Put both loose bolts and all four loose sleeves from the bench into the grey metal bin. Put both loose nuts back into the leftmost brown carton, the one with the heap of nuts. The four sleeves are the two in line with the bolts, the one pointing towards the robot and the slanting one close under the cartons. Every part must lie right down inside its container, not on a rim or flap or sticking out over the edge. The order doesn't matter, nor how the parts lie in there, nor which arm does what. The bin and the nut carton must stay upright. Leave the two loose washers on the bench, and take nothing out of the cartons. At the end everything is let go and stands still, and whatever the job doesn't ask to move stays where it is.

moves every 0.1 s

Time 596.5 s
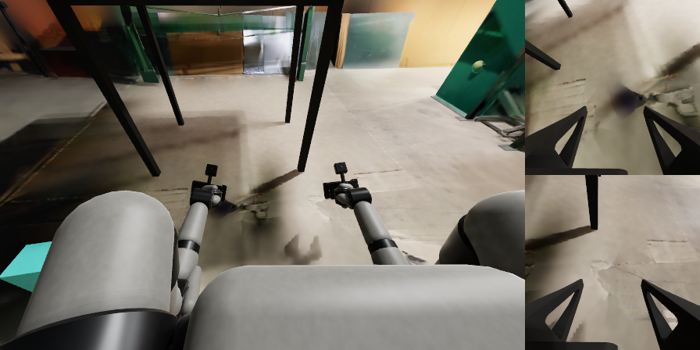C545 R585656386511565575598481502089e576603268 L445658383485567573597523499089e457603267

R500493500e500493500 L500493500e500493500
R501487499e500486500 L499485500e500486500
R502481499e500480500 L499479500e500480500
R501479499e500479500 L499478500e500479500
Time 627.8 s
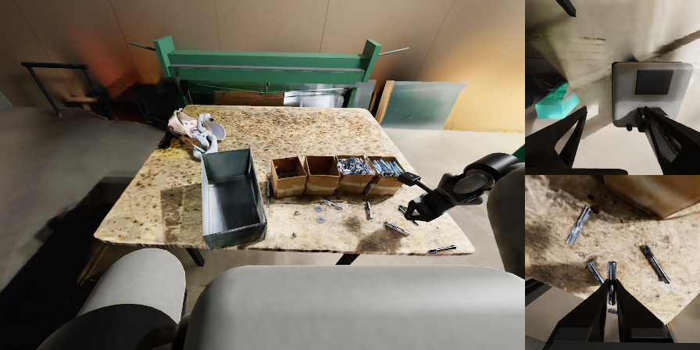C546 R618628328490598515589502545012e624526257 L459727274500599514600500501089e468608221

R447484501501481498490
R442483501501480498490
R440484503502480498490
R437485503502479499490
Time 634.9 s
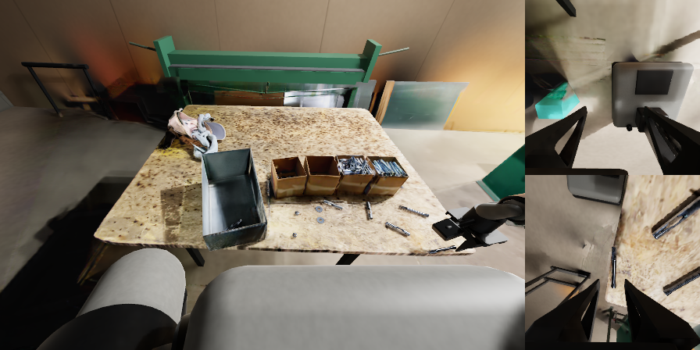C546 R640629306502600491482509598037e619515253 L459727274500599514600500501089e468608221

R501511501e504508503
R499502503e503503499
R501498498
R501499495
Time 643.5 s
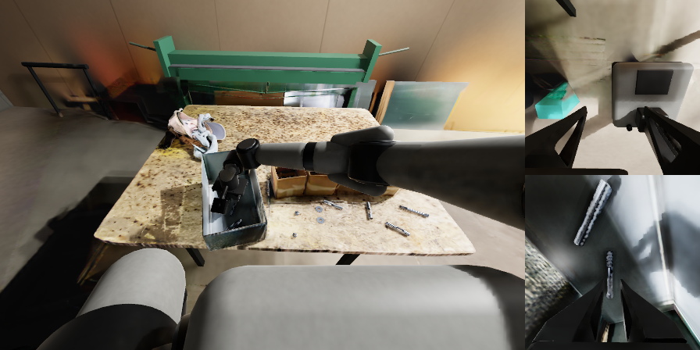C546 R477634346501600500402500522024e552549307 L459727274500599514600500501089e468608221

R500469500500506501500
R506448499499511500500
R512436500498516500500
R529439500498517500500
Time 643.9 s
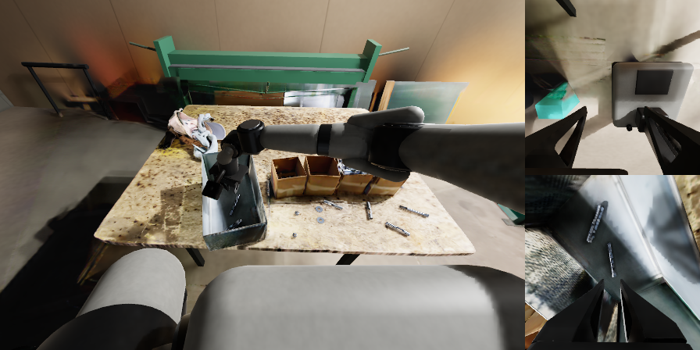C546 R479614346498600499408498539024e561541307 L459727274500599514600500501089e468608221

R544449500498517499500
R561466499498518498514
R567475498498518499514
R571488497498518500509e553473477
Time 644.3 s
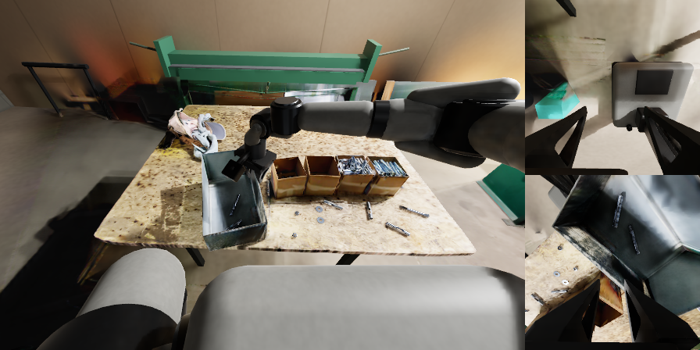C546 R501602345497600497420499560037e580530303 L459727274500599514600500501089e468608221

R571496497498518501500e550477473
R571503496498518500500
R570506495498519501500
R569509493498519501500
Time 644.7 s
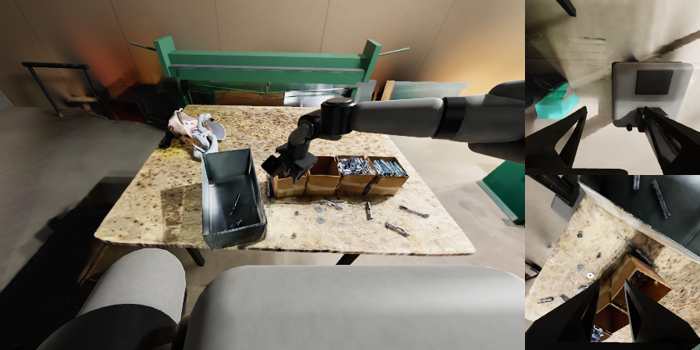C546 R528602345495600497438499578038e598524292 L459727274500599514600500501089e468608221

R568509493498518501500
R568510492497518502500
R567510491497518502500
R567511491498518502500
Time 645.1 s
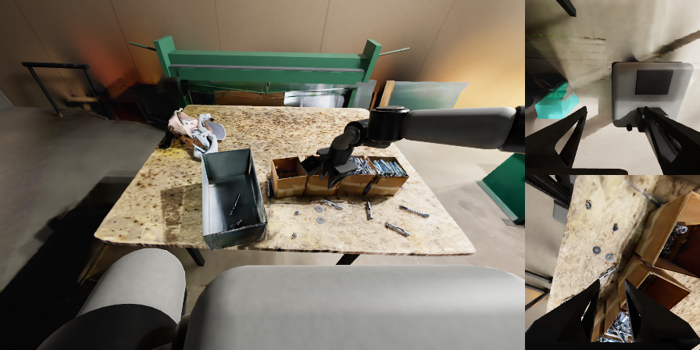C546 R555606344493600498460499592038e609521279 L459727274500599514600500501089e468608221

R565510491498518502500
R565511491498518503500
R566510492498518503500
R569510494499519502500
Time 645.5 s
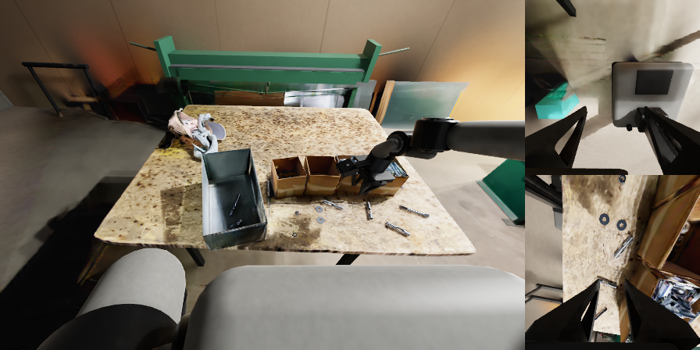C546 R581611342489599498483500599038e616518268 L459727274500599514600500501089e468608221

R567508495500518502500
R565509494499518503500
R565510494499519503500
R565511495500519502500
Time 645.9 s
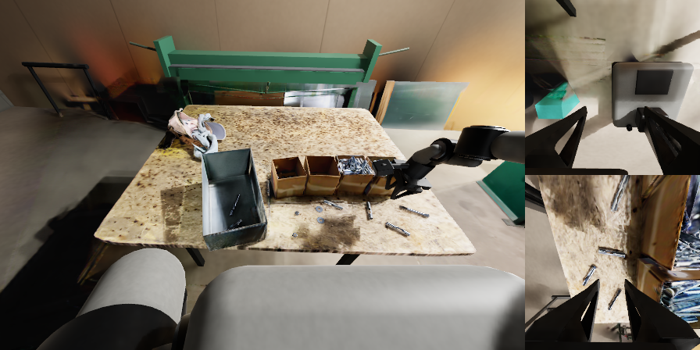C546 R608615341487599501509500600038e618519263 L459727274500599514600500501089e468608221

R563513494500518502500e507510494
R560518494500517503500e507515498
R558525491499517503500
R546532488498515503500
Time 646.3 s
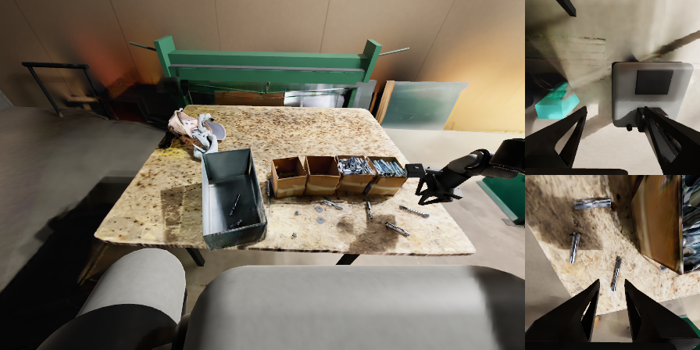C546 R634622339487599505534500594038e620524263 L459727274500599514600500501089e468608221

R533530495500512503500
R513525502501507503500
R501523502500503503500
R496513501
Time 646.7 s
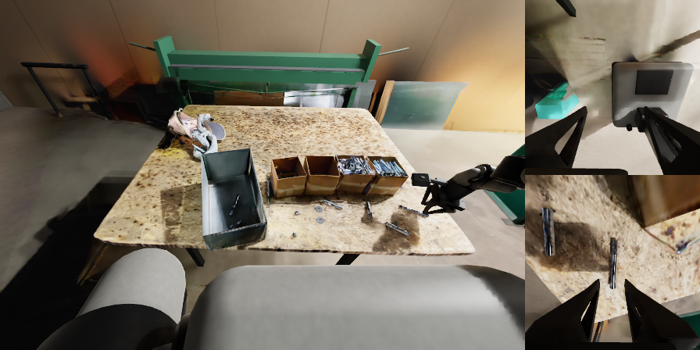C546 R641632338485599506542501591038e620531266 L459727274500599514600500501089e468608221

R497503502
R498498503
R499497503
R499497502
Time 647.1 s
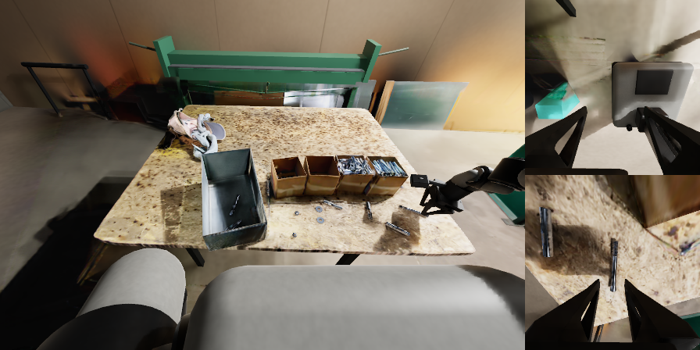C546 R641633338485599506542501591038e620532266 L459727274500599514600500501089e468608221

R498497502
R498498502
R498498502
R498498501
hold
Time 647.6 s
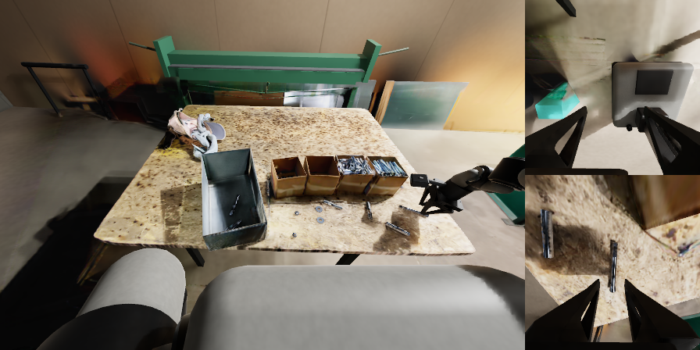C546 R640632339484598506542501591038e620532266 L459727274500599514600500501089e468608221

hold
hold
R500504501503502498500
R500510502507503496500
R498514499505502497500
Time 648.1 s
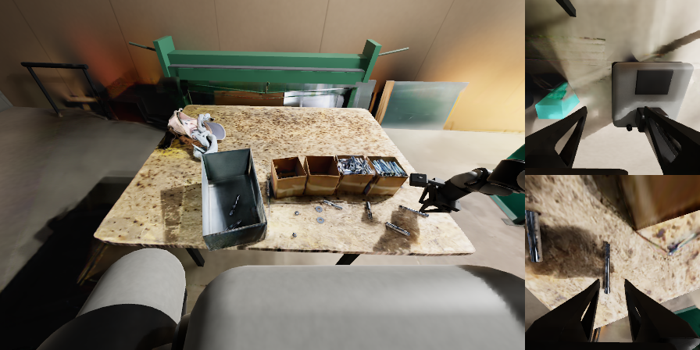C546 R641633341487598514544493589038e621532266 L459727274500599514600500501089e468608221

R497516496502501498500
R498512497
R497509498
R496509498499500500487
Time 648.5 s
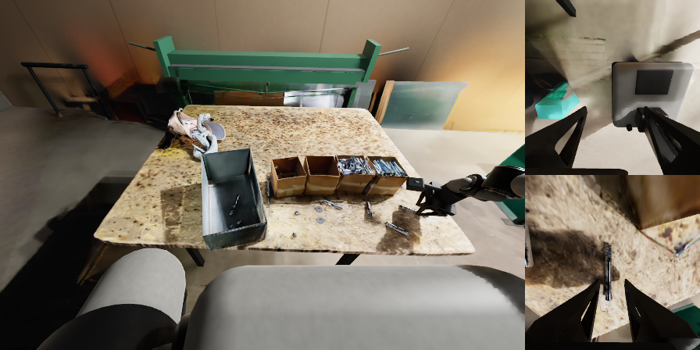C546 R640637341489598516545490589035e621533266 L459727274500599514600500501089e468608221

R498509498499500500487
R499506498499500500468
R499504498499500500476
R502502498499500500489
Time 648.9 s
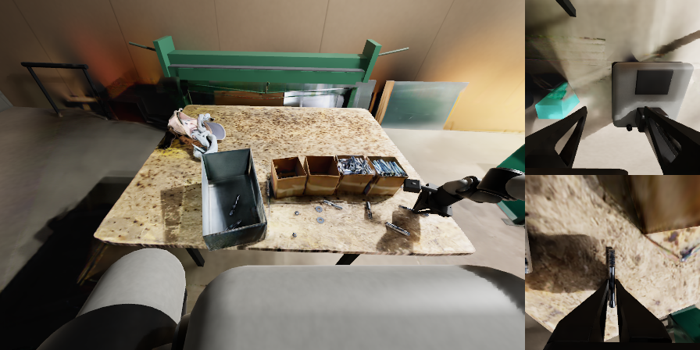C546 R639638341488598516545491589011e620534266 L459727274500599514600500501089e468608221

R502501498499500500490
R501502498499500500490
R500502498
R500496497
R501489496
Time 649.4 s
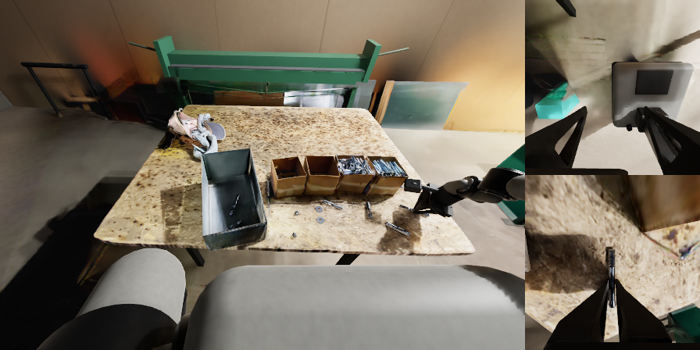C546 R640638340488598516545491589011e621533266 L459727274500599514600500501089e468608221

R503478495
R504468495
R503475499
R503488499
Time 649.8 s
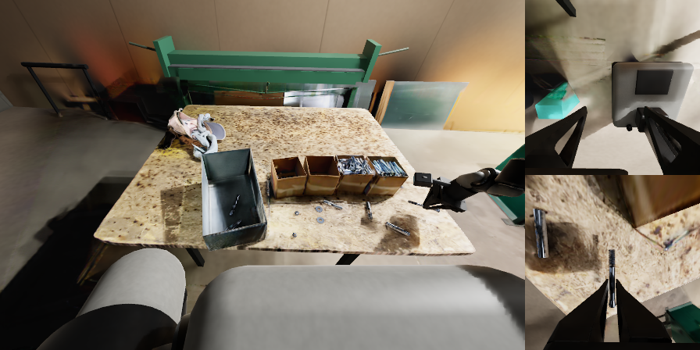C546 R642629339489598516545490589011e621528263 L459727274500599514600500501089e468608221

R499499498
R497501498
R497501498
R497501498
R497500498
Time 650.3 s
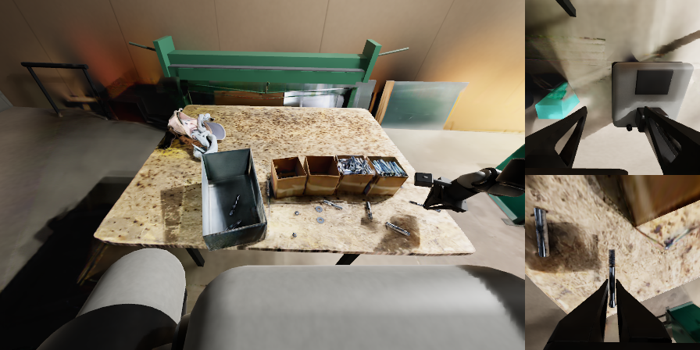C546 R642629339489598516545491589011e621528263 L459727274500599514600500501089e468608221

R498500499
hold
hold
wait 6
R487495499500498500490
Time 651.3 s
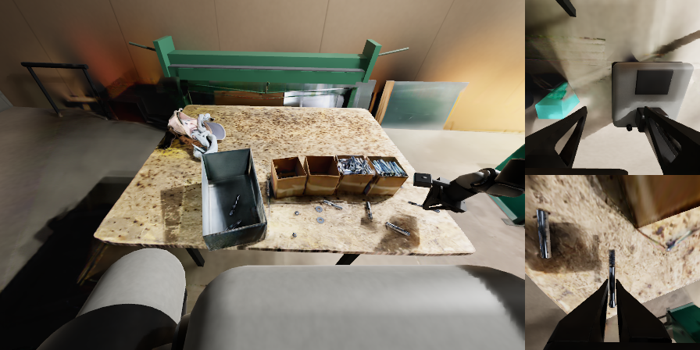C546 R641630338488598515545492589011e621527262 L459727274500599514600500501089e468608221

R473491498500496500490
R452485500501491500490
R444481503502489499490
R440480502502487499490
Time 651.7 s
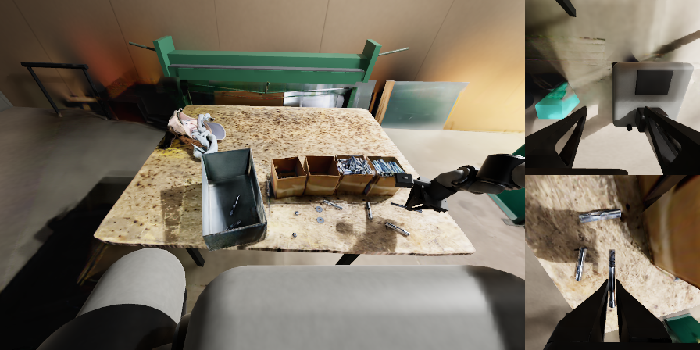C546 R620626336485598511534495594011e621522260 L459727274500599514600500501089e468608221

R441481502502487499490
R442482501501488499490
R440483501501488499490
R438484500501487499490
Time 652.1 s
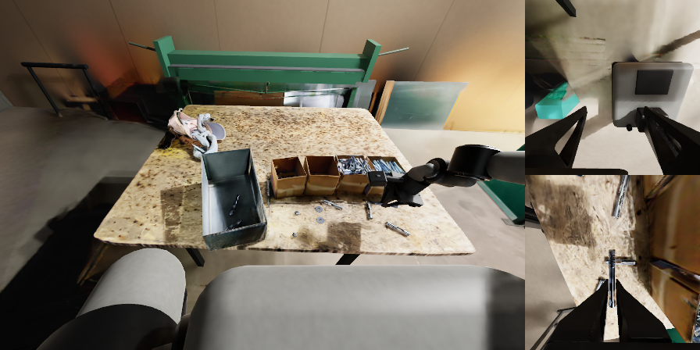C546 R597620335484598508519495598011e620519259 L459727274500599514600500501089e468608221

R434485499501486500490
R435485499501486500490
R436484499500486500490
R435484499500486500490
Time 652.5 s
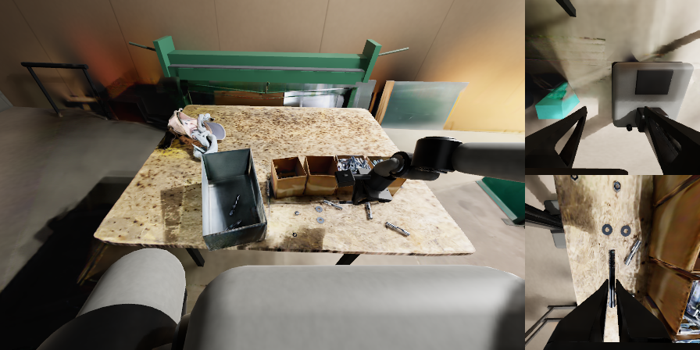C546 R571615333483598504501496600011e618521265 L459727274500599514600500501089e468608221

R435485499500486500490e493513524
R433485498500486500490e491516528
R433486498501487500490
R433486496500487500490
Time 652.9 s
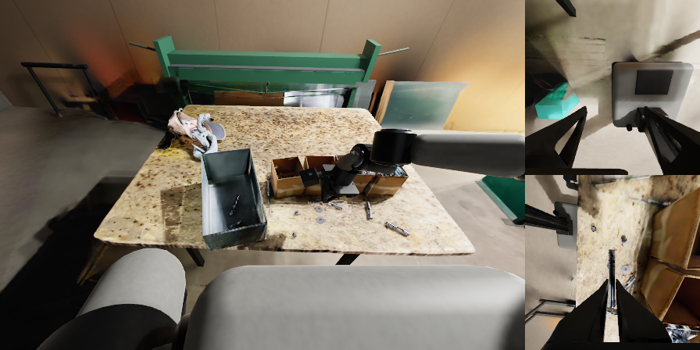C546 R546610331483599500485498599011e613526276 L459727274500599514600500501089e468608221

R432484498501486500490
R432484498501485501490
R433485497501486500490
R435487498501487499490
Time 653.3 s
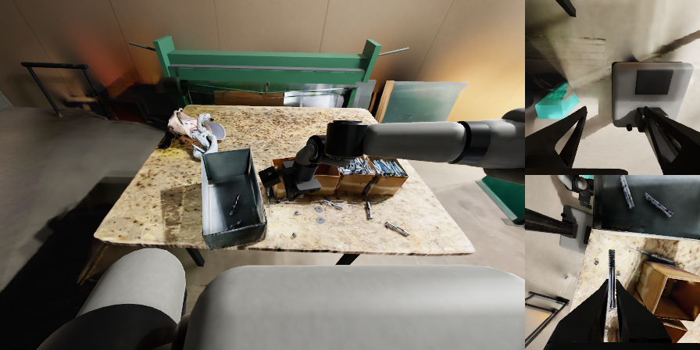C546 R520605329483598496466498594011e601530290 L459727274500599514600500501089e468608221

R434488499501487500490
R432495498500486500490
R433501498500487500490
R437513497501487500490
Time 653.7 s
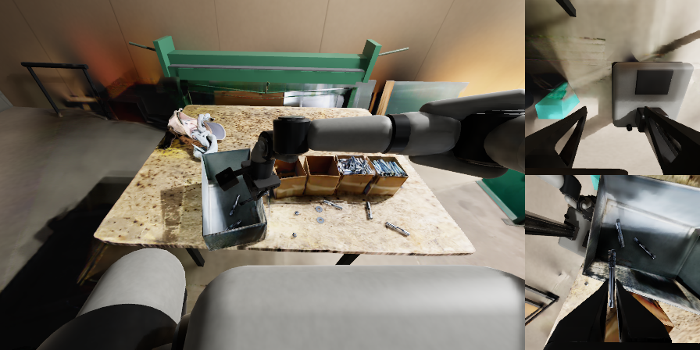C546 R495604328485599492451499587011e582535302 L459727274500599514600500501089e468608221

R442523496501487500490
R456539495500487500490
R466548495499487500490
R481548498500490500490
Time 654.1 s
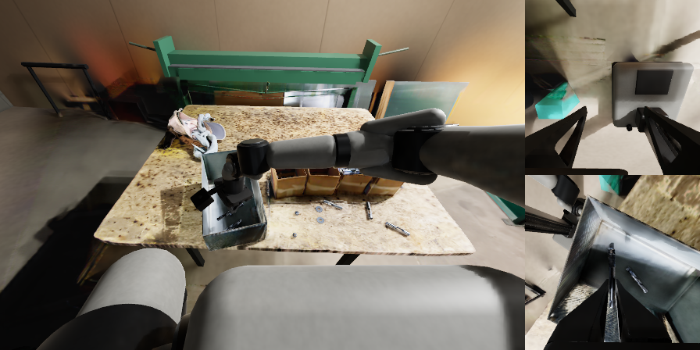C546 R480620326488599489437501578011e567543306 L459727274500599514600500501089e468608221

R490542500500492500490
R494530501501494501490
R495523502502497501490
R496511502502498502515
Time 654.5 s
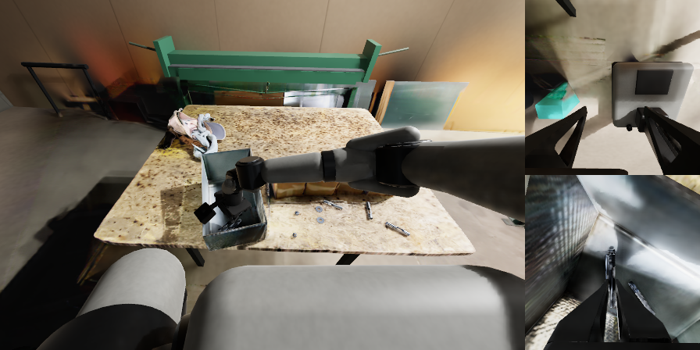C546 R478632326489599487433502574011e563549306 L459727274500599514600500501089e468608221

R496504502502499501515
R498500503502499501514
R498500504
R499500504
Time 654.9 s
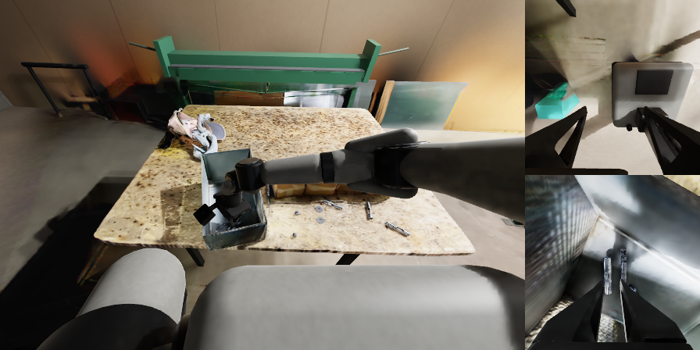C546 R478632326488599487432502573024e563550306 L459727274500599514600500501089e468608221

R499500504
R500500502
hold
hold
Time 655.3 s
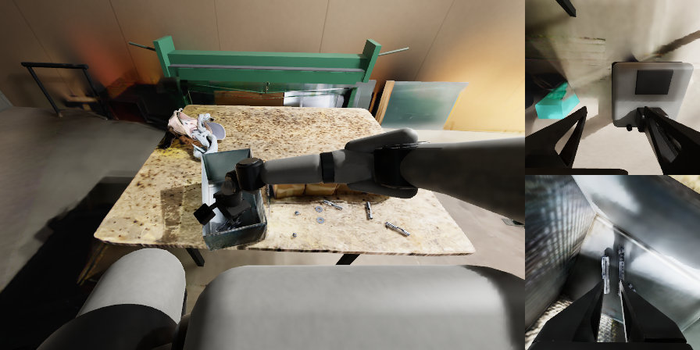C546 R477632326488599488432500573024e563550306 L459727274500599514600500501089e468608221

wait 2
R499484499500503500500
R499468499500506500500
R506448499500511499500
R513438500500515498500
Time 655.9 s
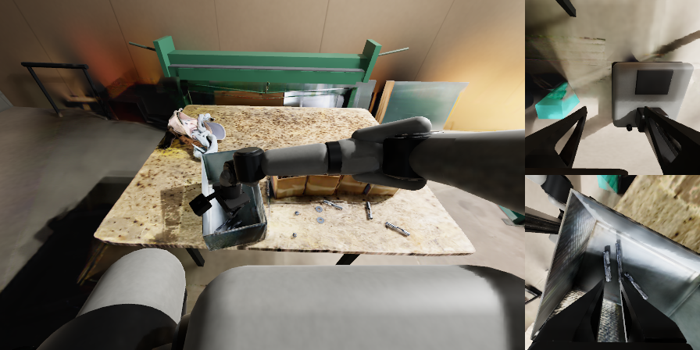C546 R479619326487599491440499580024e566544306 L459727274500599514600500501089e468608221

R530445500500515498500
R542456499500515498500
R558474498499516497514
R564485498500517497514
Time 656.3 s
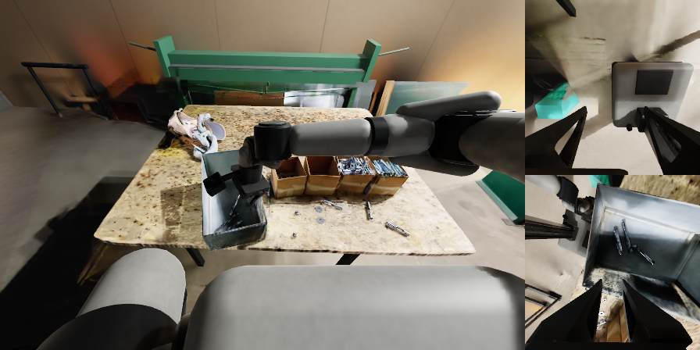C546 R495604326488599495458500591033e580535303 L459727274500599514600500501089e468608221

R568496499500517497509
R568502499500517498500
R567508498500518498500
R567513496499518498500
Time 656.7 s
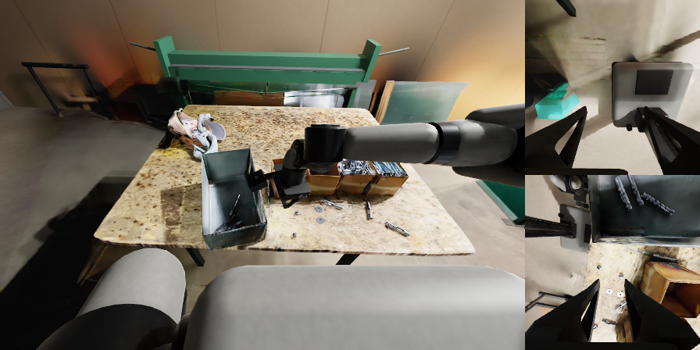C546 R521606326490600499479499598038e598532293 L459727274500599514600500501089e468608221

R566514495499517498500
R566514496499517498500
R565514495499517498500
R564514495499517498500
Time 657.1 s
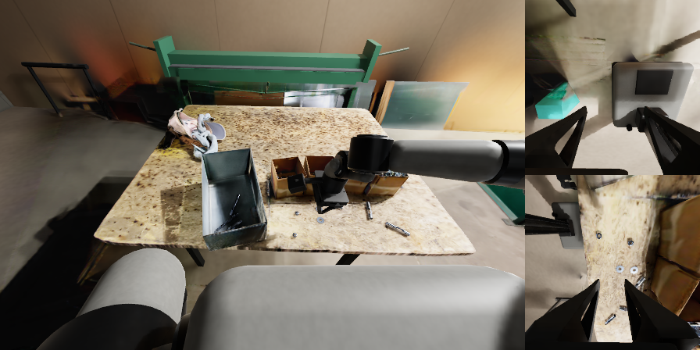C546 R547612325493600501503499600038e612530279 L459727274500599514600500501089e468608221

R564514494498517498500e520483464
R565514494498517498500e516480467
R567513496499517498500
R568514496499517498500
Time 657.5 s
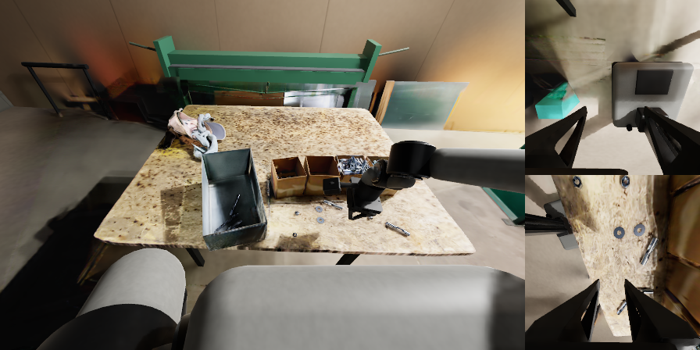C546 R572617324495600502524499597038e618525266 L459727274500599514600500501089e468608221

R566516495498517498500
R566516495498518498500
R563515496499517498500
R561516495499516498500
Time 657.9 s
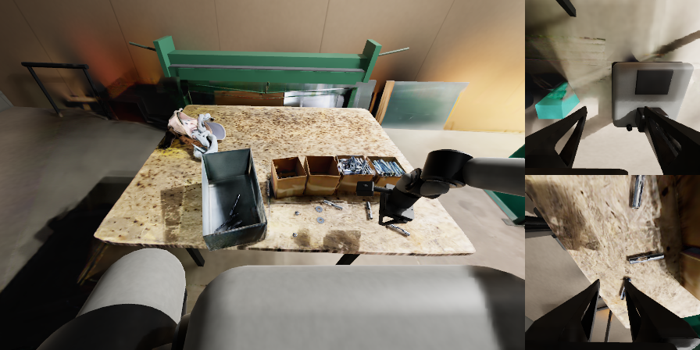C546 R597624323499600501545500589038e621522259 L459727274500599514600500501089e468608221

R550516496499514499500
R542515496498512499500
R527514498499508500500
R517513499499504501500
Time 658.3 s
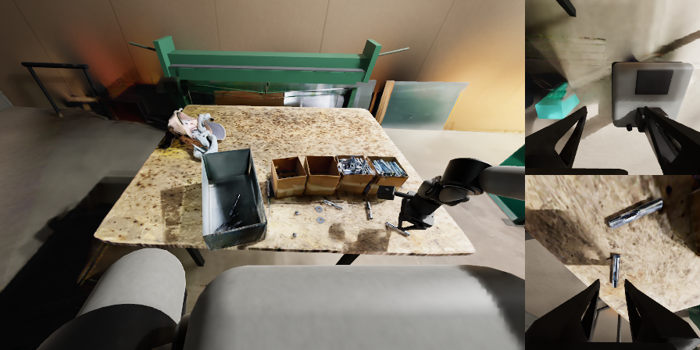C546 R613630322501600500557500582038e621523258 L459727274500599514600500501089e468608221

R506508499
R500502500
R497499501
R497498502
R497498502
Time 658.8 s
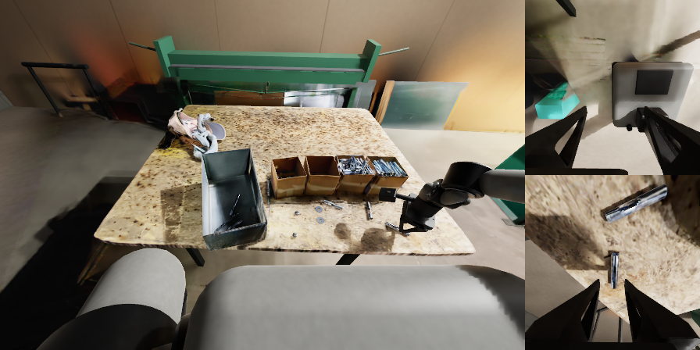C546 R615632322501600500557500582038e621524259 L459727274500599514600500501089e468608221

R497498502
R498499500
hold
hold
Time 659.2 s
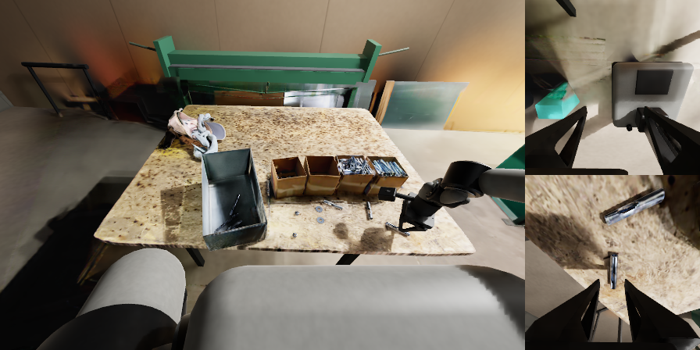C546 R614632322500600500557500582038e621525259 L459727274500599514600500501089e468608221

R500506501
R500513502
R501515500
R500513499
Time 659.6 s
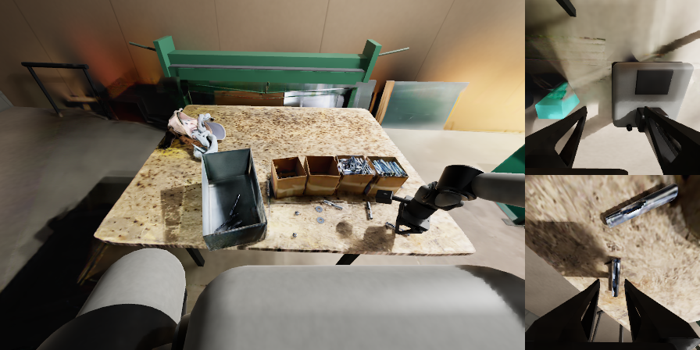C546 R613636322499600498558502582038e622527260 L459727274500599514600500501089e468608221

R502508502
R503506503
R503504503502500499487
R504504502502500498487
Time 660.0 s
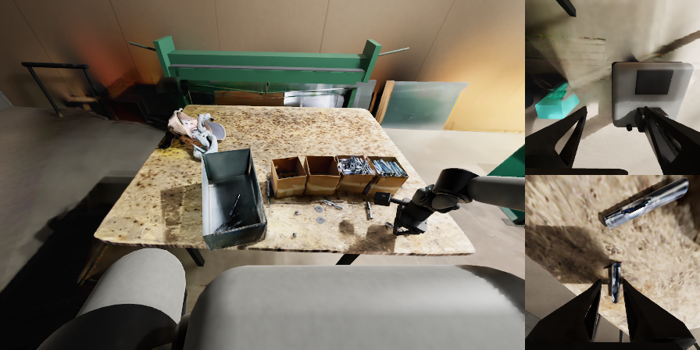C546 R613639322498600499558502582028e622529261 L459727274500599514600500501089e468608221

R503502502501500499468
R503501501501500499476
R502500501501500499489
R502500500501500499490
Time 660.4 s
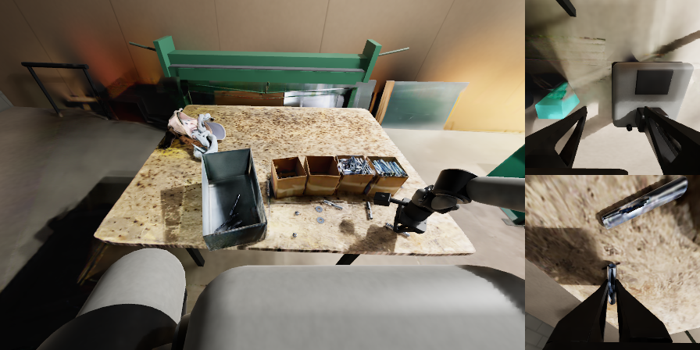C546 R614639323499600499558501582011e622529261 L459727274500599514600500501089e468608221

R502500500501500499490
R502495500
R501489500
R503478500
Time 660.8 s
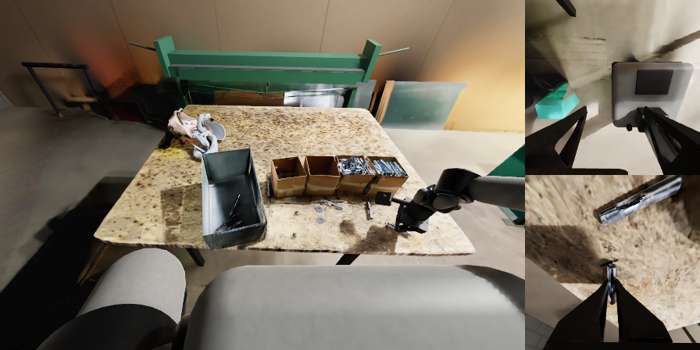C546 R615637323500600500558500582011e622528261 L459727274500599514600500501089e468608221

R501469501
R501477500
R501490498
R499499496
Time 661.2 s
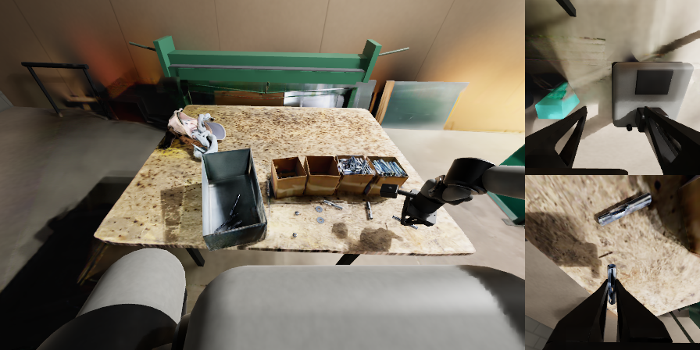C546 R615630324501600502558498582011e621523259 L459727274500599514600500501089e468608221

R497500496
R498500496
R498500496
R498499498
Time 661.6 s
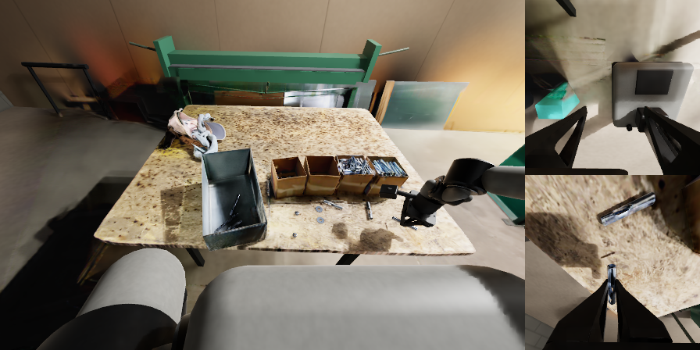C546 R615630323500600501558499582011e621523258 L459727274500599514600500501089e468608221

hold
hold
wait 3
R495488500499495500490
R489477501499490500490
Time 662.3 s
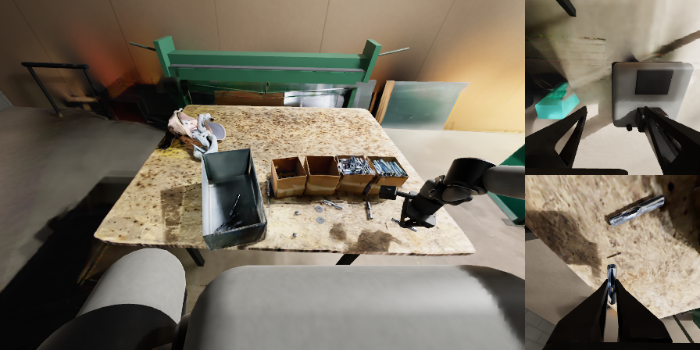C546 R612628322499600498555502584011e621522258 L459727274500599514600500501089e468608221

R474468506501481500490
R462467508501475500490
R448474506500472501490
R446478507500472500490
